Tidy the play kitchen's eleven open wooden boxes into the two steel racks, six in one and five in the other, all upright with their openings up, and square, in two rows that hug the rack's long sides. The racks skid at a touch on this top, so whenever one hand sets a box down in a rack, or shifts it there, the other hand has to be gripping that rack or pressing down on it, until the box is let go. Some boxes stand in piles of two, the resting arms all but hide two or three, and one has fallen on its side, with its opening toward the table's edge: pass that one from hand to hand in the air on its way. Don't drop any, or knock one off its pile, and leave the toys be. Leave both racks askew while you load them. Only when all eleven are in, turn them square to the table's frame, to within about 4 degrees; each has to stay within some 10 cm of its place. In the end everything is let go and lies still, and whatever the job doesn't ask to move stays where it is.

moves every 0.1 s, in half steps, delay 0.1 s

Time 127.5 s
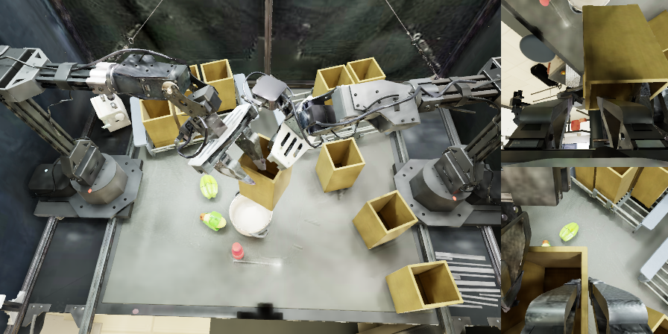C561 R505638337455585528446499416006 L494627317550580467444501417033

L463462518
L484472549510508496500
L502478580522518489500
L515488617533526482500
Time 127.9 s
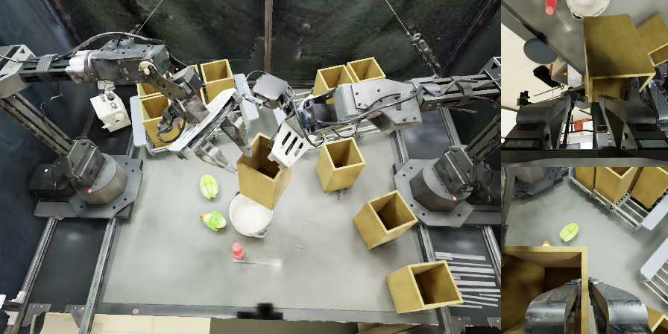C561 R505637337455585528446499416006 L491623324550581469439508421035

L520494637539532480500
R508496536500492500495 L523500643543536478495
R517494567502482500495 L523506645543536478495
R527496613500474500495 L525520645543536480491
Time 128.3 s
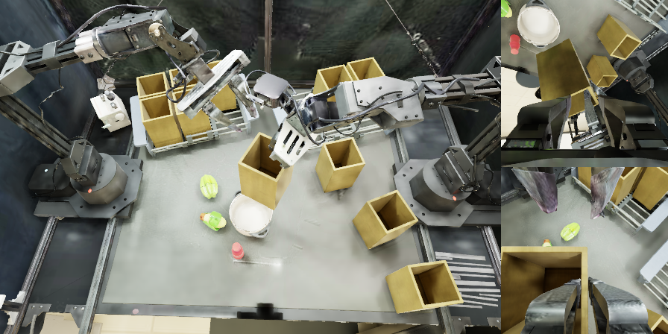C561 R506636340453585525452499412006 L494622348556580479426537444030

R532498635500470500495 L527528645543536480494
R535500641498468502495 L529538645543536480489
R534504639498468500495 L529544643541534480492
R534506633496466500495 L525558643541534480487
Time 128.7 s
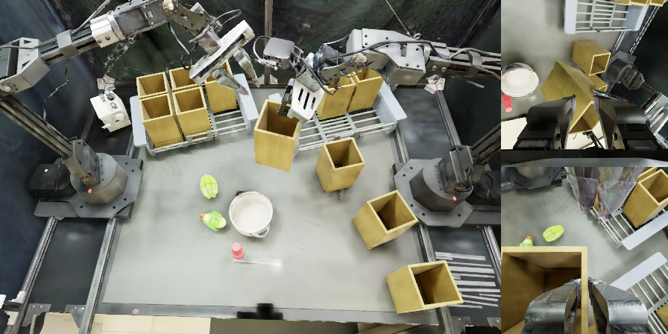C561 R512635365449584516472502404006 L498627373562577487422559478017

R534506631494466500495 L525566639539534482491
R532502631494466500495 L519592617531528487493
R528504633494466500495 L514614593526522489500
R526508633494466500495 L509632556514510493500
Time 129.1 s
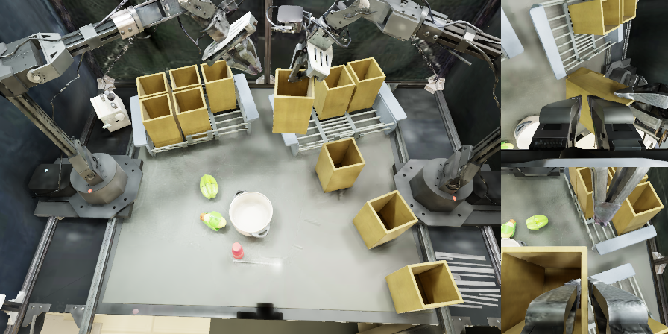C561 R520635389447585505496503400006 L501640394568573491428568509002

R526512631492464500495 L503642526
R528538621492466502495 L500622508
R529564611492470502495 L498598504
R524594579494480502495 L519582513
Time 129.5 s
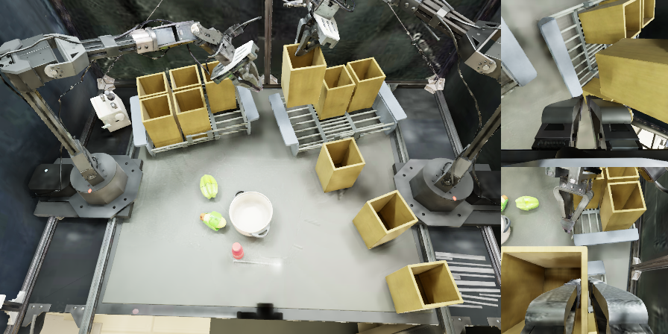C561 R526640412448585493517503402006 L502659397569572492429569512002

R518614549494486502495 L537578520
R509610520492494502495 L557586529
R502596502492498500495 L574582533
R498560496492500500495 L569570527
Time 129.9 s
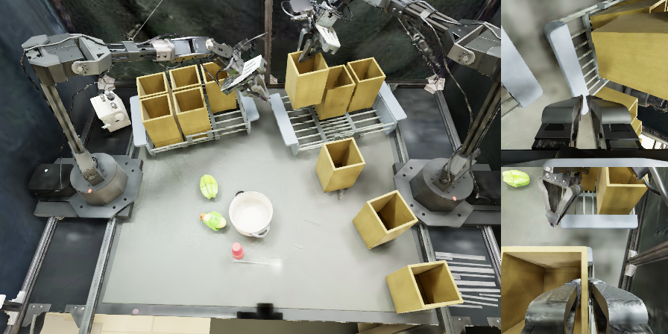C561 R529657419448585491523503403006 L511676403568573492428568510002

R498532494494500500495 L559552517
R498518494494500502495 L538540508
R498514496494500500495 L520534503
R498510496494500500495 L508532500
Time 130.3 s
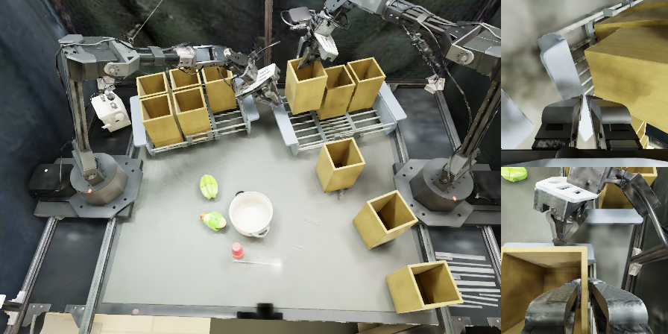C561 R529659419449585491523503403006 L517683405568573492428568510002

R496510494494500502495 L504530498
R498510496 L498530496
R500506500 L490532494
R500506500 L482540495
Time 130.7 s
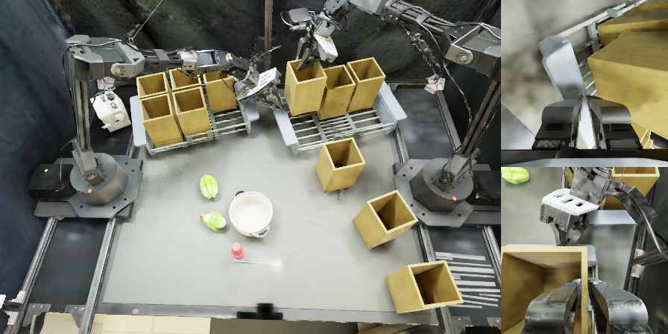C561 R529660418448585489523501403006 L517686405569572492429569511002

L478544495
L478542495
L480538495498502506505
L480538495496502508505
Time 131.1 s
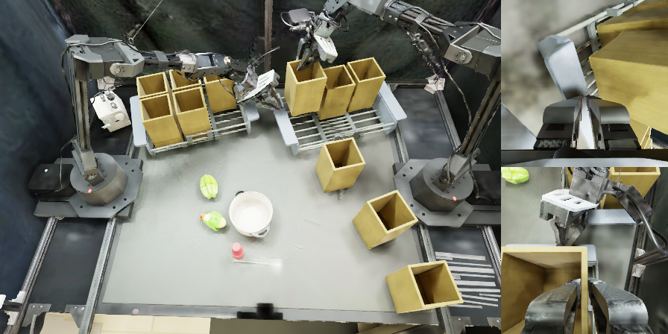C561 R529660418448585489523501403006 L517686405572569493431572511001

L480540495498502508505
L480540495498502508505
L480540495498502510505
L480540495498502510505
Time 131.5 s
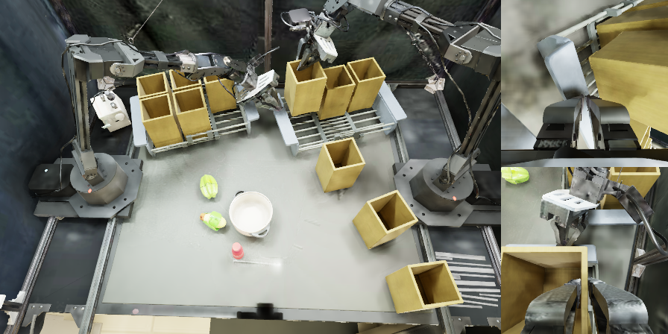C561 R529660418448585488523501403006 L517686405572569493432572511000

L480540493498502510505
L480540495498502510505
L480540493498502510505
L480538495498502508505
R508502502 L480538495498502510505
R514502505498500500495 L480538497498502508506
R512514505 L480540493498502510506
R508528506 L480538493498502510505
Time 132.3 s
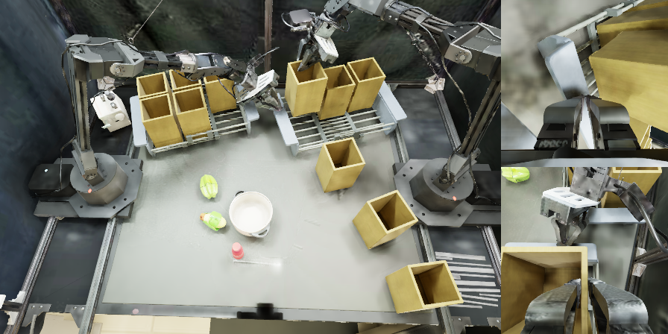C561 R530662419448585488523500403006 L517686405572569493432572511000

R504536502 L480540495498502510505
R500536502 L480538493498502510506
R500538506 L480538495498502510505
R501538512 L480540495498502510505
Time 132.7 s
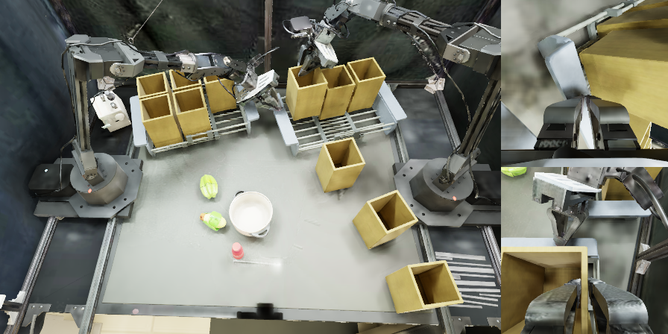C561 R530668419448585488523500403006 L517686405572569493431572511000

R499536514 L480538495498502508506
R501536514 L480540495498502510506
R500532510 L480538495498502510505
R500526506 L482538495498502508505
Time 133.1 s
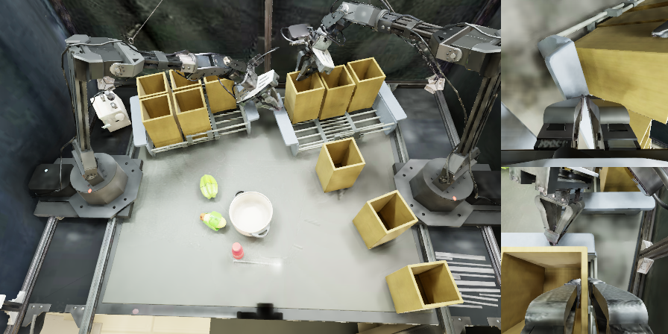C561 R530674421448585488523500403006 L517686405572569493431572511000

R502516504 L480540495498502510505
R502506502 L480538495498502510505
L482538495498502508506
L482538495498502508506
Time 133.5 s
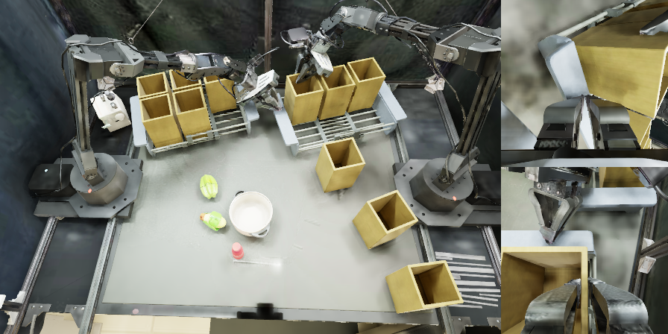C561 R530676421448584488523500403006 L517686405572569493431572510000

R502502502 L482538495498504510505
L480540495498502510505
R504502500 L482538495498502508505
L480540495498502508505
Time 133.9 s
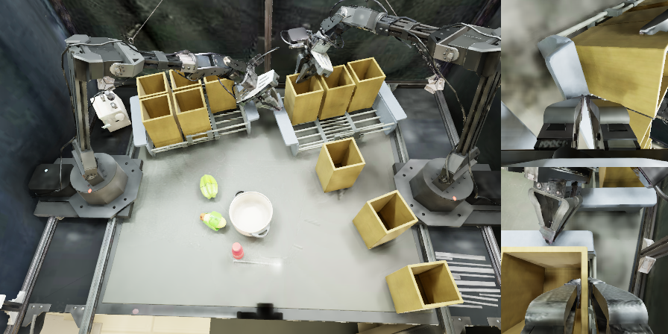C561 R530676421448584488523500403006 L517686405572569493431572511000

L480540495498502510505
L480538493498502510506
R502504502 L482538495498502510506
L482538495498502510505
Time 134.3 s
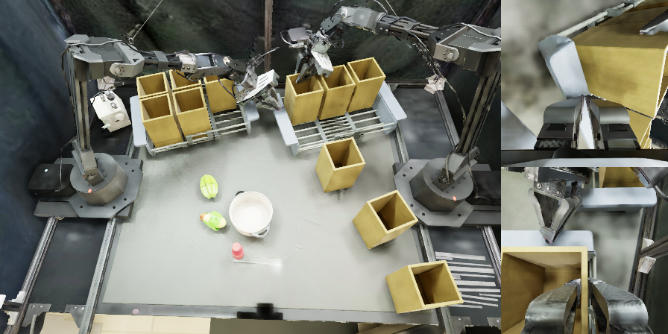C561 R530676421448584488523500403006 L517686405572569493432572510000

L482536497498502508505
L482540493498502508506
L480540495498502508505
L482538493498504510505
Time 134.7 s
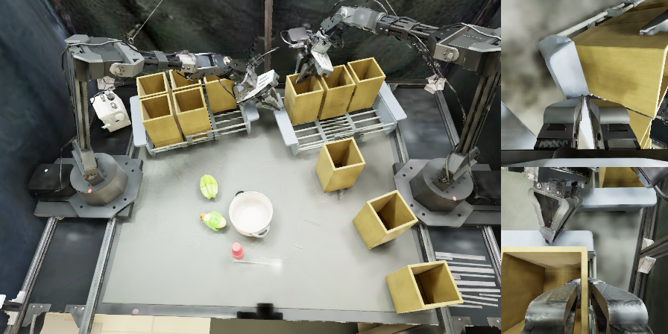C561 R530676421448584488523500403006 L517686405572569493432572511000

L482538495498502510505
R500502500500500500519 L482538495498502510506
R502502502500500500519 L482538497498502508505
R500498500500500500514 L480540495498502510505
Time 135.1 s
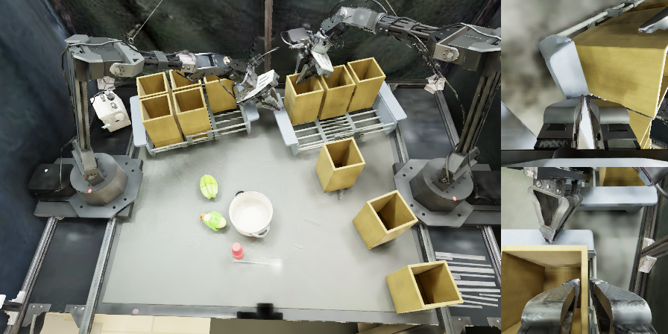C561 R531677422448585488523500403023 L517686405572569493431572511000

R496494498 L480542495498502510506
R496494498 L482540495498502510505
R496494498 L482538495498502508505
R498494498 L482540493498502510506
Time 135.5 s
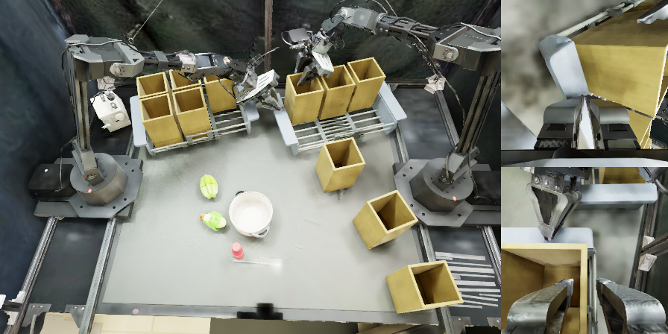C561 R531677422448585488523500403024 L517686405572569493431572511000

R488486497 L480540495498502510506
R480478495500500500505 L480540495498502508505
R482446495500500500513 L482538495498504508505
R484424493500500500511 L482538493498504510505
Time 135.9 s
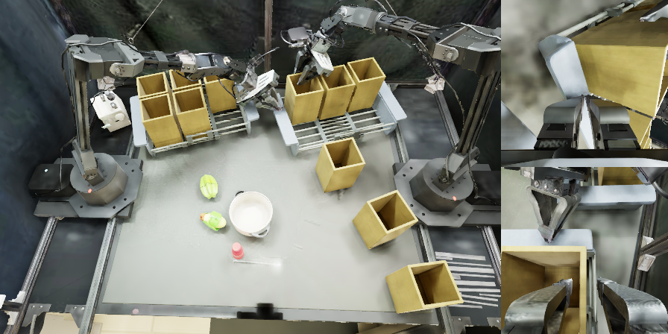C561 R530674422449585487522499402032 L517686405572569493432572511000

R495410468498516496512 L482538495498502510506
R503396444498534492508 L480538495498502510506
R508414420495546486500 L480538495498502508505
R513444401491552482500 L482538495498502508505
